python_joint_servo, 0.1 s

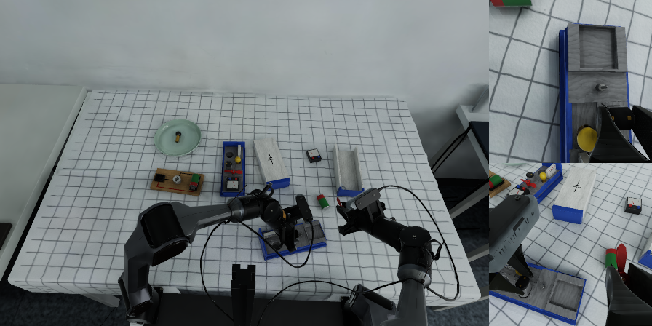R joints -28 52 -28 59 55 -89, 237 -245 167, 65 44 -62, 55 -84 -1, 13. L joints -58 109 -75 -24 38 30, 187 -118 67, -2 -46 -89, -96 -25 15, 24. Camera -133 21 928, 55 2 -83, 5 -100 1
right.servo_j([-0.485, 0.906, -0.481, 1.034, 0.968, -1.548])
right.gripper.move(0.013)
left.servo_j([-1.020, 1.911, -1.318, -0.418, 0.656, 0.525])
left.gripper.move(0.024)

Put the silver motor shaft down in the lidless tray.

right.gripper.move(0.005)
left.servo_j([-1.052, 1.886, -1.250, -0.405, 0.545, 0.527])
left.gripper.move(0.018)
